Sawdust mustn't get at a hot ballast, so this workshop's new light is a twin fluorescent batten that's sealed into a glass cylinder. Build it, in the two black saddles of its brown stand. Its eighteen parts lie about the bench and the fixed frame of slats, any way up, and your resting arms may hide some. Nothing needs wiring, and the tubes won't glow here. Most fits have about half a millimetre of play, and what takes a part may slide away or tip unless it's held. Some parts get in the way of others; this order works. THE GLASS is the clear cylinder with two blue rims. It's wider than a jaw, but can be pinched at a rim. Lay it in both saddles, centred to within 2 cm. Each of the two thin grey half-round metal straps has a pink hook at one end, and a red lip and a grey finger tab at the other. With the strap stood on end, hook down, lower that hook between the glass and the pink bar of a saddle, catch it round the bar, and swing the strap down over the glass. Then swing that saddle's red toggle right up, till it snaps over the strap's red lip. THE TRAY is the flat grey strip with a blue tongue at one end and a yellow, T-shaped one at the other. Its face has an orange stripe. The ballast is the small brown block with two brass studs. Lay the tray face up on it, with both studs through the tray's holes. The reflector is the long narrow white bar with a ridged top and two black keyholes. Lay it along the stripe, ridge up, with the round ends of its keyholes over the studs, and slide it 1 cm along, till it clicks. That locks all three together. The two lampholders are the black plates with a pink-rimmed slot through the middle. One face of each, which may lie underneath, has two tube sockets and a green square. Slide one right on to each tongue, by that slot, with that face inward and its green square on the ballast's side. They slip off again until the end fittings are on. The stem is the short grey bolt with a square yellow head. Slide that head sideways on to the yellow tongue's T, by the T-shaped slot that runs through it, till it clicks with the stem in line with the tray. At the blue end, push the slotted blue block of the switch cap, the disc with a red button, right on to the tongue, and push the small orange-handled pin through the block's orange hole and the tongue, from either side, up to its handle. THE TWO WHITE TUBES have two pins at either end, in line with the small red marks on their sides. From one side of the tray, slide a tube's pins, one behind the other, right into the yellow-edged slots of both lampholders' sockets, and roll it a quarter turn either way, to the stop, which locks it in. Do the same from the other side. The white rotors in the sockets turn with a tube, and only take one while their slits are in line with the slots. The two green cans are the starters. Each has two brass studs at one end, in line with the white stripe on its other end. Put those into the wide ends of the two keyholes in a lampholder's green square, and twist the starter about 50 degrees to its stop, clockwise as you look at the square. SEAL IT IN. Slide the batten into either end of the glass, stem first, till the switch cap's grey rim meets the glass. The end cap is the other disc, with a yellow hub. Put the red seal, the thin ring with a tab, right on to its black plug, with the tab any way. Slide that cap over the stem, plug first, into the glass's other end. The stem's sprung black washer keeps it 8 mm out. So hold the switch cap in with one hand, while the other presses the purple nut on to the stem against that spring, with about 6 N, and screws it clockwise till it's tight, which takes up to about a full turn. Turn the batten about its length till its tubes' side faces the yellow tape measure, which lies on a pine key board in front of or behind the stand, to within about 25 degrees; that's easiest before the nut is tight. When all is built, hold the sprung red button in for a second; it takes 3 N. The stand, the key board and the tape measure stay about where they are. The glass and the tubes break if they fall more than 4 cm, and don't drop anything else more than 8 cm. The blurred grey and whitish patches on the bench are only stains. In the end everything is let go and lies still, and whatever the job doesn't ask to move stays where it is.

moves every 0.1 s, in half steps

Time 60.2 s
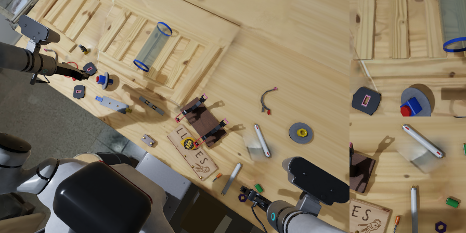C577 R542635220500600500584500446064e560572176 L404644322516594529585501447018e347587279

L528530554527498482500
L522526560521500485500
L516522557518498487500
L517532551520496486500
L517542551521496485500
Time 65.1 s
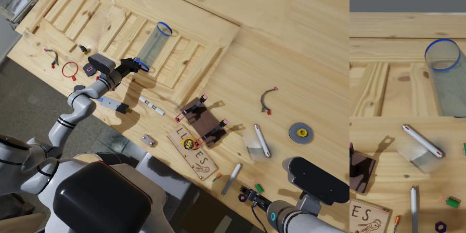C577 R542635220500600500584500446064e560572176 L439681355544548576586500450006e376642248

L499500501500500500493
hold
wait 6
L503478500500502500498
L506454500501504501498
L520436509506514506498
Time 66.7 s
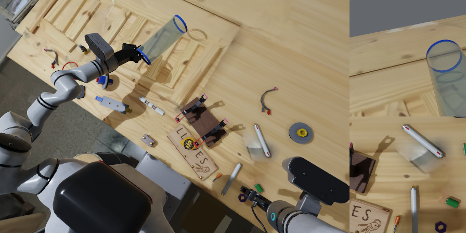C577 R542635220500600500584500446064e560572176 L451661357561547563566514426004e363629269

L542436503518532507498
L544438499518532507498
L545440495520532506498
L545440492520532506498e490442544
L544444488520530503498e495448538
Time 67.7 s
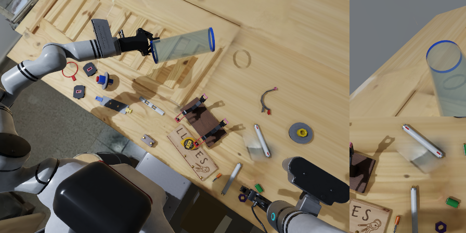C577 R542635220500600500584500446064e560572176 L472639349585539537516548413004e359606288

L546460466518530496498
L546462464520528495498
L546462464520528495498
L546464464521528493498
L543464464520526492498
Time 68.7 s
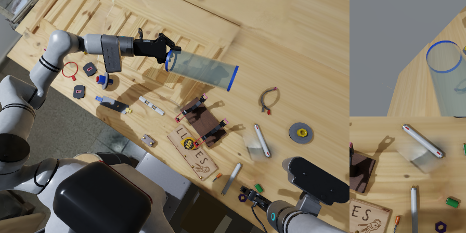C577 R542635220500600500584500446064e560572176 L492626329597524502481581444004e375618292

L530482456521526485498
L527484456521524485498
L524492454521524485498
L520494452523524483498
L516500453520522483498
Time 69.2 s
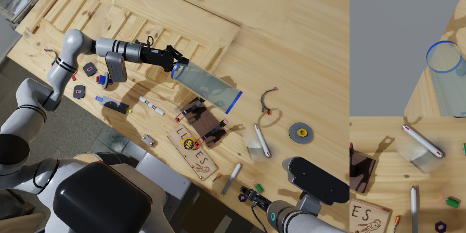C577 R542635220500600500584500446064e560572176 L499626316597513482482594472004e385624292

L512504452520522483498
L506512452520522480498
L503516452521522479498e540526486
L500520458516518482498
L499520462511514486498
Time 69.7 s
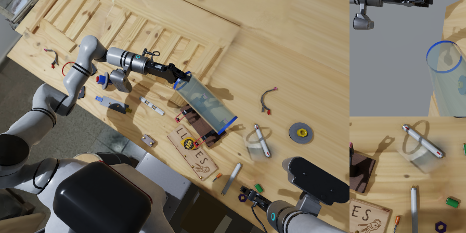C577 R542635220500600500584500446064e560572176 L499632305594504466493600494004e393629289

L497516472509510489498
L499504484506506492498
L500504492503504494498
L501506496500502494498
L500506497
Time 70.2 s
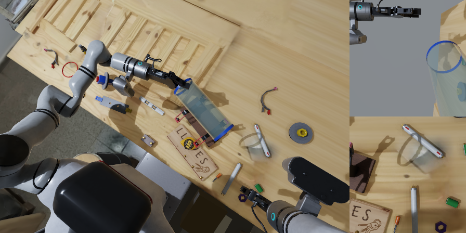C577 R542635220500600500584500446064e560572176 L499636302592502462497600498004e395630289

L500504497501502496498
L500504497
L501504496
L500504497
hold
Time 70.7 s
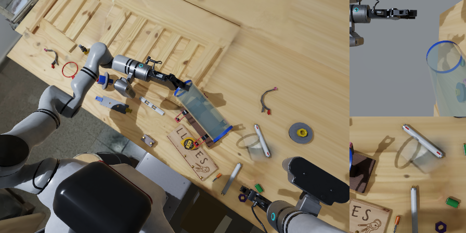C577 R542635220500600500584500446064e560572176 L498639301592501461498600499004e397631288

hold
L501496499
L501496499
L501496499
L501494499
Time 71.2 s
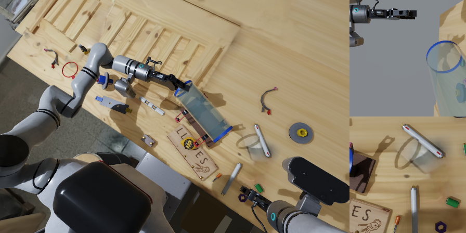C577 R542635220500600500584500446064e560572176 L499639301592501461498600499004e397631288

L500494500
hold
hold
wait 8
L501516499501502499498
L504532499500504497498
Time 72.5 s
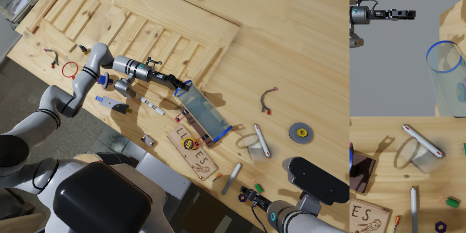C577 R542635220500600500584500446064e560572176 L498640301592500461500600500004e398631289

L507534496
L506522494500504497498
L504520496
L503510497
L503508497
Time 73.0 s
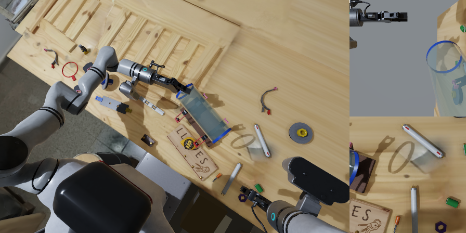C577 R542635220500600500584500446064e560572176 L499647301591499459501600500004e404628291

L503512497
L503514497500504500498
L501512496e530482513
L504508496
L503510494
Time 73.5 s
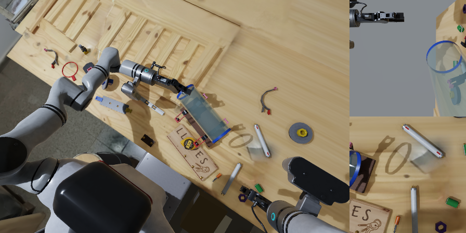C577 R542635220500600500584500446064e560572176 L500650301591499458502600500004e409626293

L500506494
L500502497e510492504
Le508492506
hold
hold
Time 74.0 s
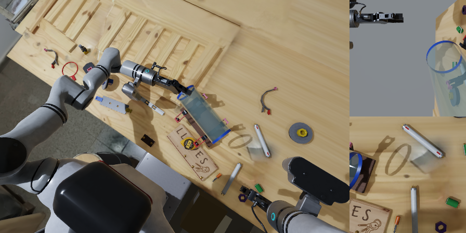C577 R542635220500600500584500446064e560572176 L500650301591499458501600500004e410625293

hold
L499504496
L500506497
L499508499
L500506497499502501498
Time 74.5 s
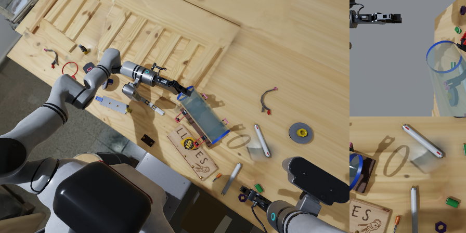C577 R542635220500600500584500446064e560572176 L500652301591499458501600500004e411624294

L501504499
L501504499
hold
L500504500
L500506500
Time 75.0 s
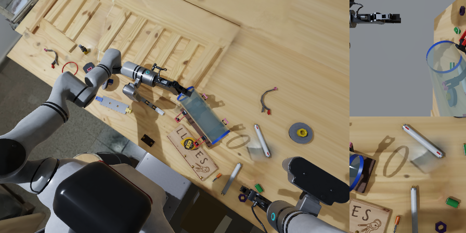C577 R542635220500600500584500446064e560572176 L500652300591499458501600500004e414622295

L500506500
L500506500
L500506500
L500506500
L500500500500500500498
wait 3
L500500500500500500514
L500500500500500500510
L500500500500500500507
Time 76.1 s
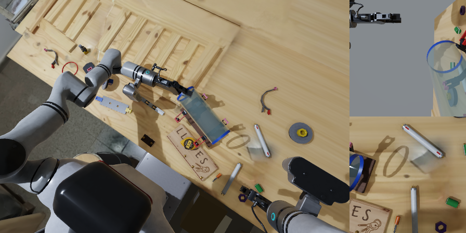C577 R542635220500600500584500446064e560572176 L500652301591499458501600500013e414622295

hold
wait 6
L489502514500492500500
L480502528500486500500
L477500531500484503500
L487498518501488501500e424556460
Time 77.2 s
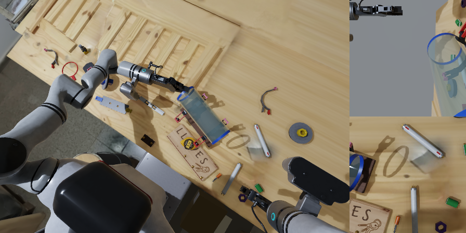C577 R542635220500600500584500446064e560572176 L497652305593499463501600499013e409625293

L486502514501488501500e435550460
L483508514500488500500
L489504514500492500500
L490502510500494500500
L491502511499494501500
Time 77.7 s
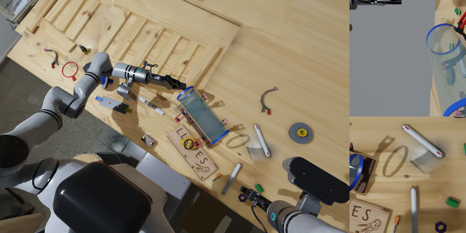C577 R542635220500600500584500446064e560572176 L494652308596499470501600500013e400631288

L491502511500494500500
L491502511501494501500
L494500508
L496502504
hold
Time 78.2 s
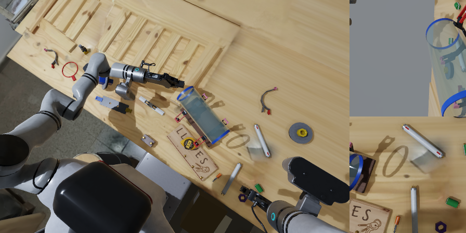C577 R542635220500600500584500446064e560572176 L493652310597499474501600500013e397632286

hold
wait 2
L473504510500496508500
L445506521501492518500
L428512529505488523500
L452510519504492516500
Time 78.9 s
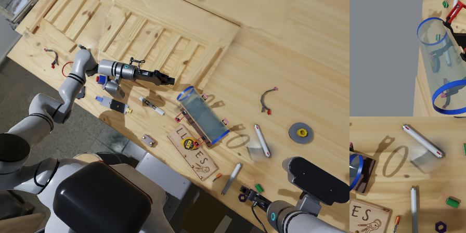C577 R542635220500600500584500446064e560572176 L483653314597511479489599501013e386632283

L452510517503494514500
L440508519501492518500
L429508528503488523500
L455506519504492516500
L455506519506494514500
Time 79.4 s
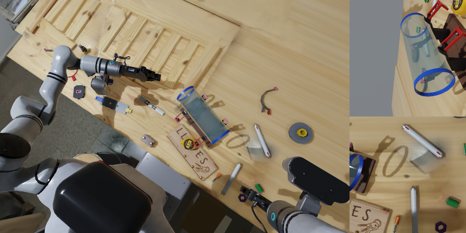C577 R542635220500600500584500446064e560572176 L470654319596525486475597501013e374629281

L442506521503492520500
L429508528503488523500
L453506518503492514500e477492491
L453506518503494514500e480492491
L443506516503492517500
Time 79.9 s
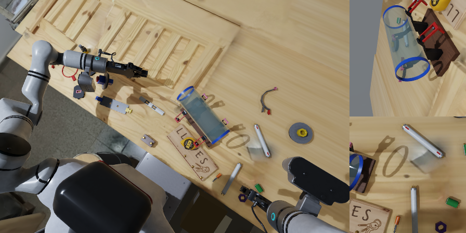C577 R542635220500600500584500446064e560572176 L456655324591540493460592500013e366625279

L430506523504490521500
L455506517503494514500
L455504517503492514500
L440506519503490520500
L429506528504488521500
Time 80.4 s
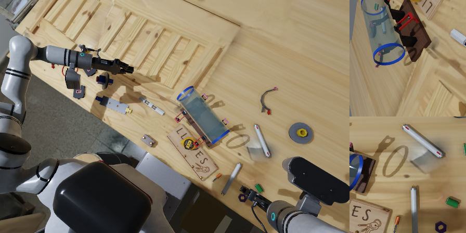C577 R542635220500600500584500446064e560572176 L441657330584554502446584498013e358618278

L455504517503494514500
L453504515503494514500
L440506519501490518500
L429506525504488521500
L456504515503494514500
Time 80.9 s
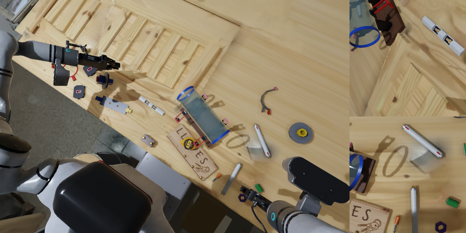C577 R542635220500600500584500446064e560572176 L428658334575565509435576495013e353612277

L455504517503492514500
L442506521504490518500
L429506525504488521500e487480496
L455502517503492514500e496492499
L456504515503494514500
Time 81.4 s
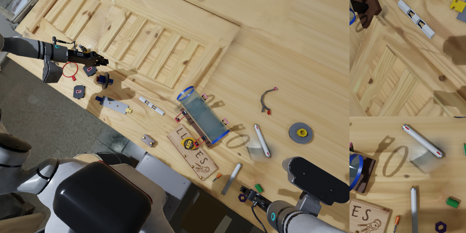C577 R542635220500600500584500446064e560572176 L414659340563575517425565491013e350607276

L442504518503490517500
L429504525503488520500
L455504517503492514500
L455504517503492514500
L440506519504490518500
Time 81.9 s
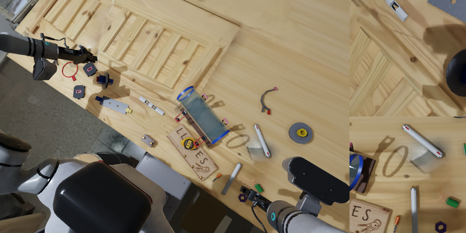C577 R542635220500600500584500446064e560572176 L401660344552582523418555487013e348603275

L429506525504488521500
L455504514503492514500
L455502517503492514500
L439504521504490518500
L429504525505488520500
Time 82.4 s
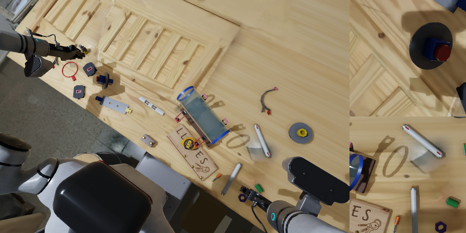C577 R542635220500600500584500446064e560572176 L384661350534589531411541479013e346598275

L453504515501492513500
L455504517501492513500
L442504521506490517500
L432504525505488520500e500498500
L455504514503492514500e503502503
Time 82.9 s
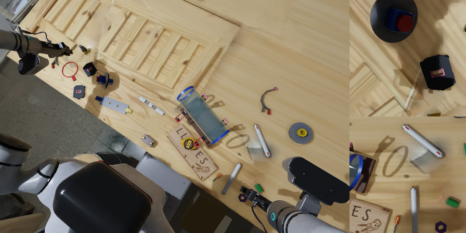C577 R542635220500600500584500446064e560572176 L370662355518592536408528472013e346596275

L457502517504492513500
L445504521504490516500
L432506525505488520500
L459502518504492513500
L457502517504492513500
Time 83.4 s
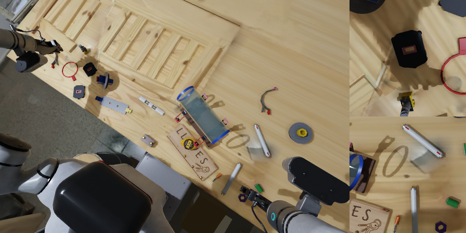C577 R542635220500600500584500446064e560572176 L356663360502592540408517465013e346595276

L442502524506490517500
L436504523505490520500
L459500518504492513500
L466500514504494510500
L466500514504494510500
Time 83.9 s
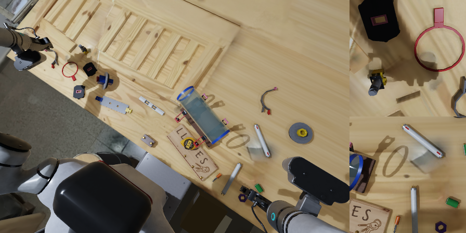C577 R542635220500600500584500446064e560572176 L343663364487589543409507458013e347594277

L467504512503494509500
L476502513501496507500
L483502508503496506500
L487502507
L487504504501500504500
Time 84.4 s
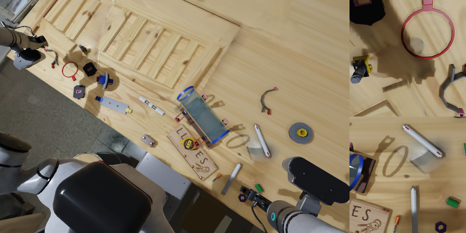C577 R542635220500600500584500446064e560572176 L337663367480587544411503455013e347595278

L487504504500498506500
L490502504
L491502506501498501500
L493502504
hold
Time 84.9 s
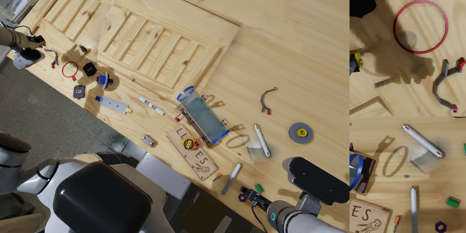C577 R542635220500600500584500446064e560572176 L335664368477587544411501454013e348595279

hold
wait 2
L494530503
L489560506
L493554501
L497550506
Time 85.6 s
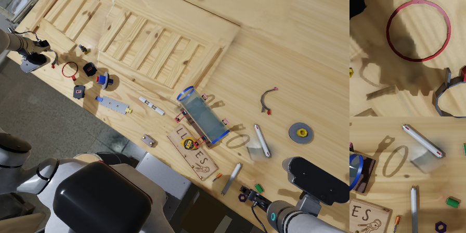C577 R542635220500600500584500446064e560572176 L333673369477587544411501454013e349600279

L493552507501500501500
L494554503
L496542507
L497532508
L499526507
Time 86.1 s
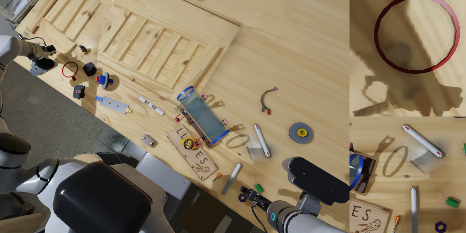C577 R542635220500600500584500446064e560572176 L331684370477586545411500454013e353605281

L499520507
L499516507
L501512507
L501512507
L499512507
